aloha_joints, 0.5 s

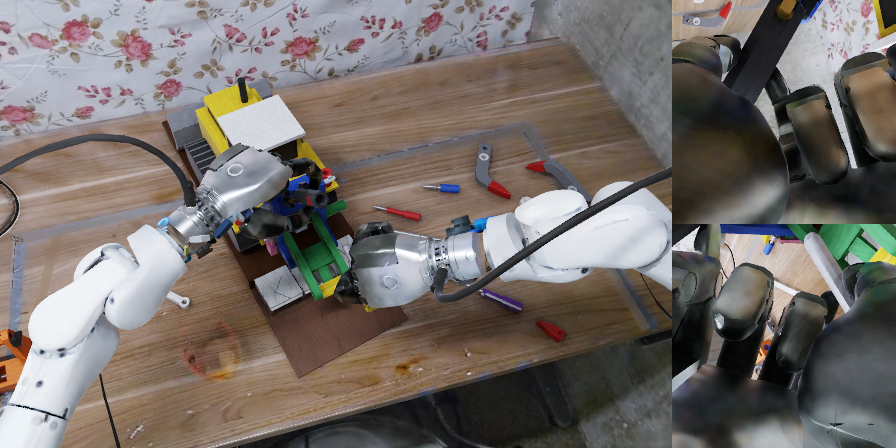R joints -49 -56 -14 -134 -94 51 -2, 436 -57 183, 43 15 -89, 4 -99 -15, 10, tips 54 -144 238, 54 -164 238, 48 -134 149, 70 -130 139, 78 -143 115. L joints 35 43 31 -99 34 -28 -9, 535 -16 247, 13 -70 -71, 77 -38 52, 19, tips -23 142 236, -24 170 237, -7 147 143, 14 148 139, 24 161 123. Camera 64 92 893, 54 -16 -83, -29 -96 0
[0.618, 0.743, 0.544, -1.733, 0.591, -0.493, -0.155, 0.20, -0.023, 0.142, 0.236, -0.024, 0.170, 0.237, -0.007, 0.147, 0.143, 0.014, 0.148, 0.139, 0.024, 0.161, 0.123, -0.857, -0.977, -0.240, -2.345, -1.636, 0.898, -0.027, 0.10, 0.054, -0.144, 0.238, 0.054, -0.164, 0.238, 0.048, -0.134, 0.149, 0.070, -0.130, 0.139, 0.078, -0.143, 0.115]

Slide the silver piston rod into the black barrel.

[0.618, 0.743, 0.544, -1.733, 0.591, -0.493, -0.155, 0.00, -0.024, 0.142, 0.237, -0.024, 0.170, 0.237, -0.007, 0.148, 0.143, 0.014, 0.148, 0.139, 0.024, 0.161, 0.123, -0.790, -0.948, -0.308, -2.353, -1.606, 0.903, 0.041, 0.00, 0.054, -0.144, 0.238, 0.054, -0.164, 0.238, 0.048, -0.134, 0.149, 0.070, -0.130, 0.139, 0.078, -0.143, 0.115]
